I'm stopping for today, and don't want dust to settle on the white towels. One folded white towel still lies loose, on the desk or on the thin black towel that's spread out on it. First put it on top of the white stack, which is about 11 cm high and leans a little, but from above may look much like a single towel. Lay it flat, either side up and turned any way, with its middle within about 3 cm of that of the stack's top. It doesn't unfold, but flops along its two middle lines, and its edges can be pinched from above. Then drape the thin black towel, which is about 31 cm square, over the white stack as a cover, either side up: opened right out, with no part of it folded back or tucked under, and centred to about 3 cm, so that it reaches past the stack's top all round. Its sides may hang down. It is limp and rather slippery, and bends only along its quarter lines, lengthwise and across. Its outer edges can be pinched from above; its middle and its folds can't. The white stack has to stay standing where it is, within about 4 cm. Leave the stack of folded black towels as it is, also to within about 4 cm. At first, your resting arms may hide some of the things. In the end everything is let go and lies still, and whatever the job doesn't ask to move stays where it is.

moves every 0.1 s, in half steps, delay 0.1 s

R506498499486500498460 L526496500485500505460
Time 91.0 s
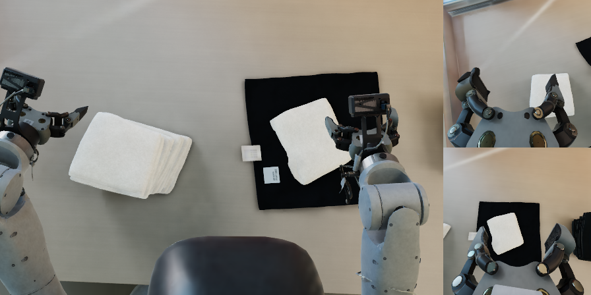C580 R564770316493561579600500509121e569762195 L415764324525559577595502468121e423758208

R514496498469500499460 L555494501469502509460
R515484506469500499460 L574478508469506509460
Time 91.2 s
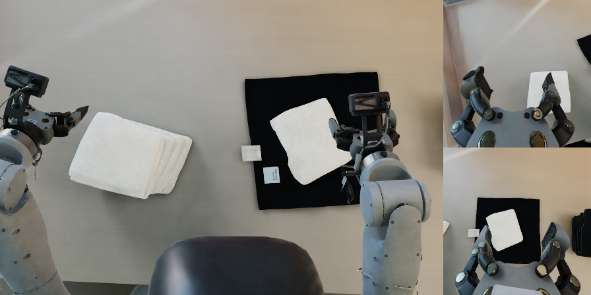C580 R566772315494571570600500508089e570762200 L420765323522569569595500469089e423758213

R517484507469500499460 L572480506469504509460e384458558
R515490506469500499464e681418572 L574484504469504511463e301410560
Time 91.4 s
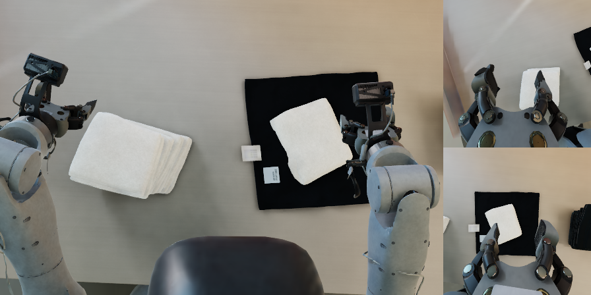C580 R567771315493579561600503508062e578760208 L428762324523576561595496469063e412753219

R525490504468498493479 L564500493465508520478
R540498499477498486493e644396544 L534502494480506516492
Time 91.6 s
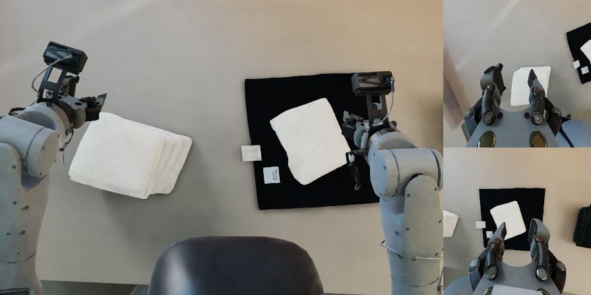C580 R567770315492586551600504508041e597748216 L436762323519585549595498467041e395742228

R541496503482500489500 L534498498482504511500
R522502496473498497500 L558502492471502509500e448384596
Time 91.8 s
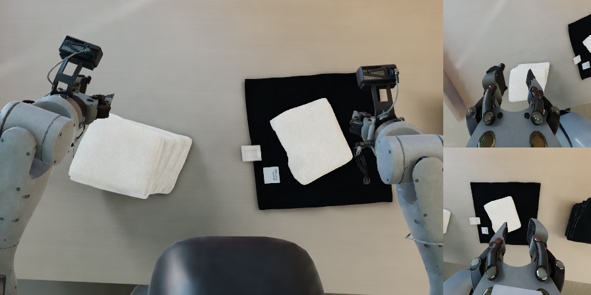C580 R569771315493589546600503509041e604742220 L440762322518588543595496468041e389735234

R521496503479500495500e554418543 L536494500482504511500
R527494505481502493500e542420542 L533496502484502513500
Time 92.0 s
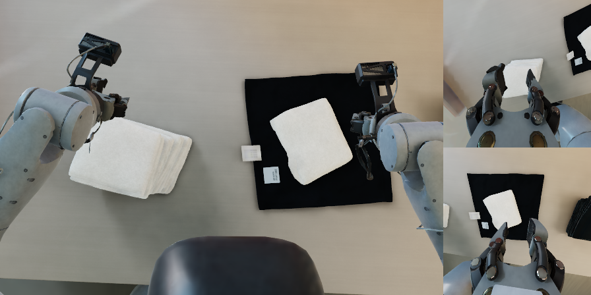C580 R570771315494592538600503509041e609734224 L445761322515592536594498466041e386726242

R522500500475500496500 L558502492473498509500e511404589
R523496504481500495500 L544494498481500509500e513418573
